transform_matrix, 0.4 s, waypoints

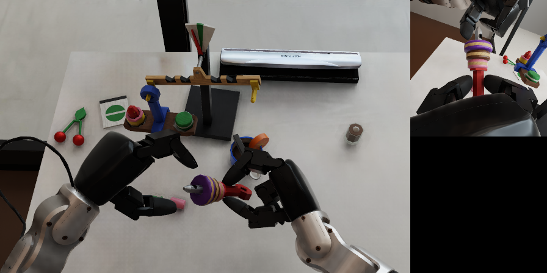R 260 -40 97, 9 96 -26, 95 0 32, 14, tips -12 67 124, -12 90 121, -48 37 56. L 248 24 153, -18 -85 -49, 67 -47 58, 51, tips 26 55 123, 29 115 129, 51 42 48. Camera -3 -26 708, 50 2 -87, -2 -100 -4
right matrix: -0.305 0.948 0.088 0.260 0.276 -0.001 0.961 -0.040 0.912 0.317 -0.261 0.097; gripper: 0.014; thumb: -0.012 0.067 0.124; index: -0.012 0.090 0.121; middle: -0.048 0.037 0.056
left matrix: 0.721 0.670 -0.178 0.248 0.226 -0.470 -0.853 0.024 -0.655 0.575 -0.490 0.153; gripper: 0.051; thumb: 0.026 0.055 0.123; index: 0.029 0.115 0.129; middle: 0.051 0.042 0.048

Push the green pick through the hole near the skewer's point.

right matrix: -0.305 0.948 0.090 0.260 0.276 -0.002 0.961 -0.040 0.911 0.318 -0.261 0.097; gripper: 0.000
left matrix: 0.658 0.742 -0.130 0.250 0.378 -0.474 -0.795 0.056 -0.652 0.474 -0.592 0.139; gripper: 0.057; thumb: 0.026 0.056 0.123; index: 0.028 0.114 0.129; middle: 0.051 0.043 0.048
